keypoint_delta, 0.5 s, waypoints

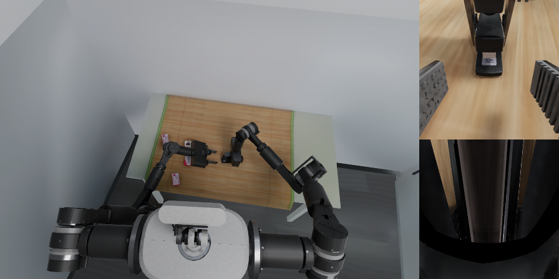R 140 1368 606, -5 100 0, -3 0 100, 36. L 32 1327 601, 86 50 3, 4 -1 -100, 60. Camera 1383, 0 88 48, 100 0 0

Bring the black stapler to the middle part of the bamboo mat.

R500500501498500491497500510 L509505499500499505501498496
